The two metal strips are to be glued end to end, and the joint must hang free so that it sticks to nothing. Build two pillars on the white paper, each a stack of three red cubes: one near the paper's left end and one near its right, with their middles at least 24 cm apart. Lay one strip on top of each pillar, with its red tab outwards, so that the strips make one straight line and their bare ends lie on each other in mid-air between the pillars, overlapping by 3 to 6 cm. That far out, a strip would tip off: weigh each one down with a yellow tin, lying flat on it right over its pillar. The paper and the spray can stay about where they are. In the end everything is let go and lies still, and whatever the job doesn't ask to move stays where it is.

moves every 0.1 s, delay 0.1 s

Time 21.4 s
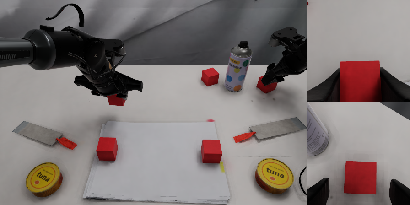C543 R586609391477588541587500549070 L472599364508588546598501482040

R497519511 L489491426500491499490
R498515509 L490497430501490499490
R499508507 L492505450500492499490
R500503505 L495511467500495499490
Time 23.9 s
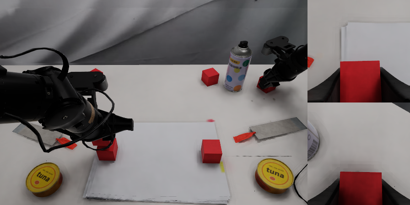C543 R585615394478588542588500547040 L467599334502588547600500496040

R487455475494505500490 L501514500
R474465460490512498490 L501515500
R463478449487518497490 L500514499
R455488441487521495490 L500510499
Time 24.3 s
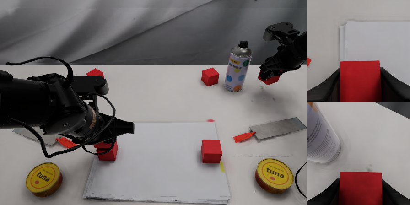C543 R579603386481590539592503538040 L467601334502588548600499496040

R453491441490522494490 L500507499
R454490442496521493490 L500505500
R455488442500520493490 L500505500
R455488443504517494490 L499505500
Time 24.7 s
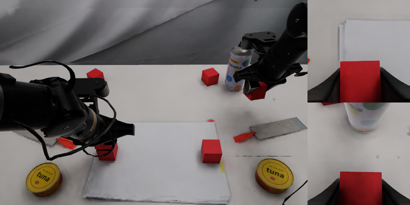C543 R561600366495595530599501515040 L467602334502588548600499496040

R455488444507514496490 L500503500
R455489445510511498490 L500501500
R455489446513508501490
R457495450513505503490
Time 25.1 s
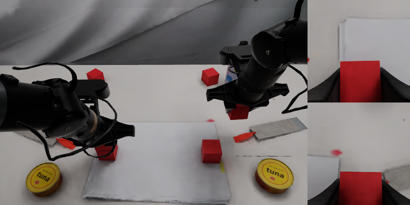C543 R544597346504593536600496500040 L467603334502588547600500496040

R459502454511504504490
R470508468508502503490
R481510479505502502490
R493505491503500500490
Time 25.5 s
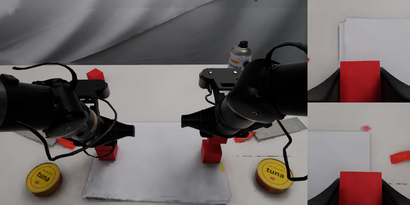C543 R530598331502589545600501495040 L467603334502588547600500496040

R500501497
R503500500
R504500500
R504500500
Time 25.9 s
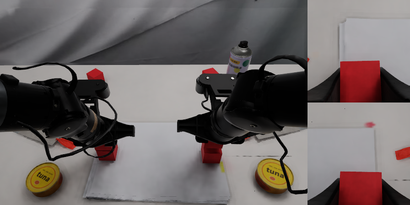C543 R528599330501589546600502494040 L467603334502588547600500496040

R504500500
R503499500
R502499500
hold
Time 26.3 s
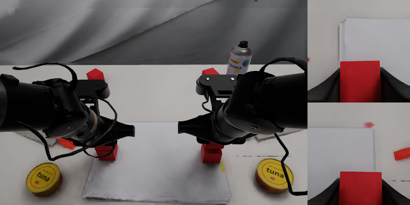C543 R529599330502589547600500495040 L467603334502588547600500496040

hold
hold
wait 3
L500500500500500501531
L500500500500500501531
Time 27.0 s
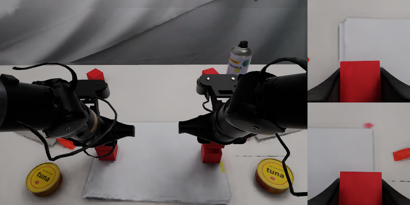C543 R529599330502588547600500495040 L467603334502588547600500496042

L500500500500500501526
L499499500500500501506
hold
hold
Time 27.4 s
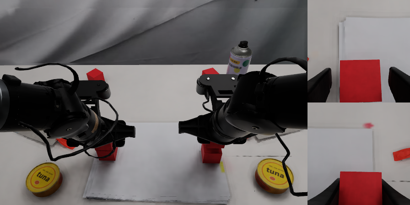C543 R529599330502588547600500495040 L467604334501588547600501496069

hold
R500503500 L500487499
R500506500 L500475498
R500510500 L498465501500501499500
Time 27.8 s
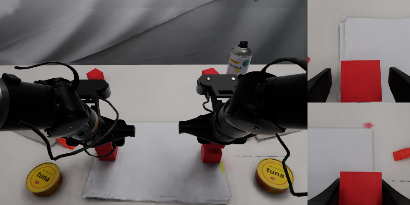C543 R529599330502588547600500495040 L467602334501588547600501496069

R499514500 L496461503498501498500
R499515500 L488475522495504497500
R499514500 L480490540492506496500
R500510500 L473503557493511493500
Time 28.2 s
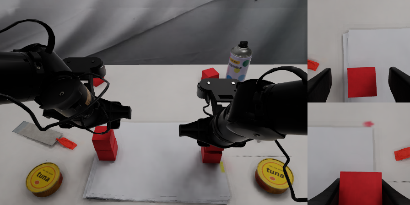C543 R529602330502588548600501495040 L466592338503589545600500493069

R500507500 L471512564494516491500
R500506500 L471513569500520489500
R500506499 L472512571505522488500
R500506499 L473509569513523488500
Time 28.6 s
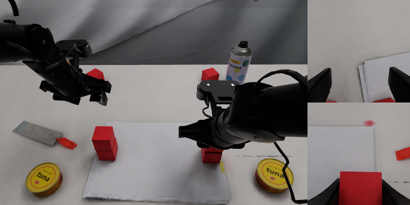C543 R529603330502588548600501495040 L456596360519591538597489477069

R500505499 L474508567517523488500
R500503500 L475507563522522490500
L476505561525520492500
L478504557527517495500
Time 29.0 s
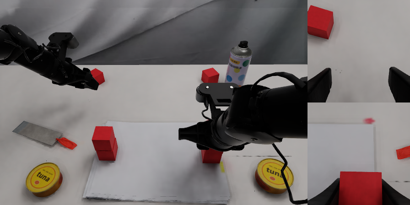C543 R529604330502588547600500495040 L447600382541579545586484451069

L479503555529515497500
L483501543524511498500
L486499533520508499500
L492497518511504498500
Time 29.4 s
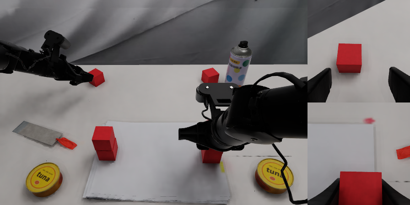C543 R529604330502588547600500495040 L441603399551563558576498435069

L496495508506502498500
L498495503
L498495502
L497496502
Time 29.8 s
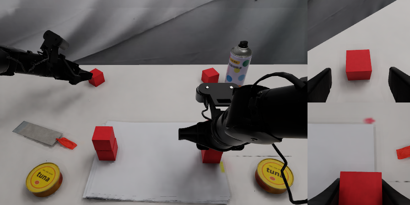C543 R529604330502588547600500495040 L440604402554559560574502433069

L497496501
L497497501
L498498500
hold
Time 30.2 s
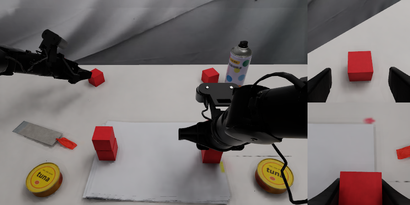C543 R529604330502588547600500495040 L439603402554558561574501433069

hold
hold
hold
R500500500500500500527
R500500500500500500527
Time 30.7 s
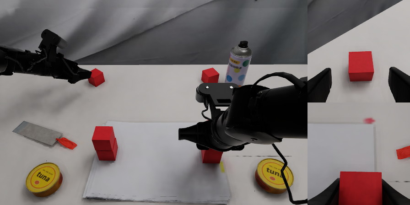C543 R529604330502588547600500495041 L439603402554558561574501433069

R500499500500500500523
R500500500500500500505
hold
hold
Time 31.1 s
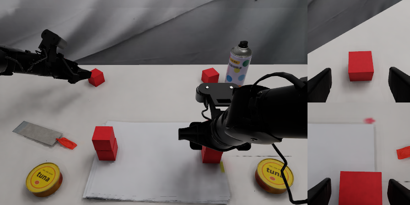C543 R529604330502588547600500495066 L439603402554558561574501433069

hold
R500488499 L503503503
R500477497 L505507505
R501467500501501500500 L508512509
R503461502502503500500 L510517513
R504473520505506499500 L513520515
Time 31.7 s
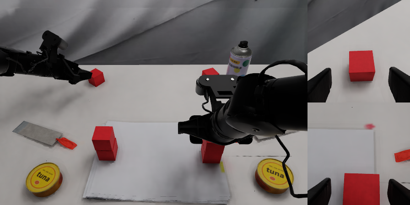C543 R529598331502588548600501496066 L440604403554558561574501433069

R506487536508510497500 L514521516
R508499554512513496500 L513521516500498500500
R512507567514516495500 L512521516
R514509574516518495500 L509518513
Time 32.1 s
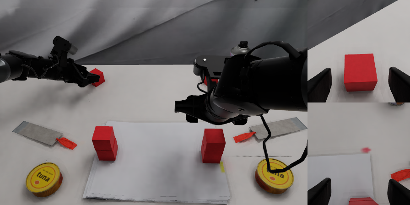C543 R529594343509583556599499487066 L444611407555557560574500432069

R514508576517518495500 L507514511
R514507575517518495500 L504509508
R516506574517518495500 L502505506
R517506574517519495500 L501503504
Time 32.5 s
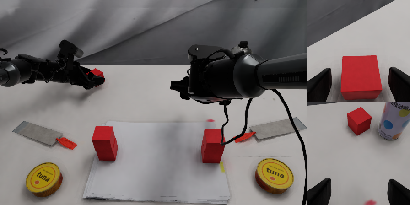C543 R531599368523571567595498469066 L446614409555558560574500433069

R517505573517519495500 L501503504
R516503559514516495500 L501503504
R515501544511513496500 L501503504
R512497523507508497500 L501503502
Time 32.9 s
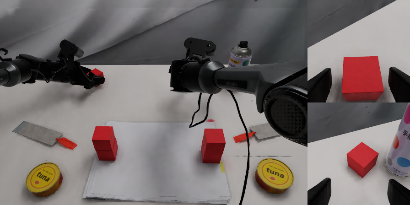C543 R534604391538558572589500454066 L446615410555558561574500433069

R509494510504505498500 L501502501
R507493503502504499500
R506493501501503499500
R507494500501503499500
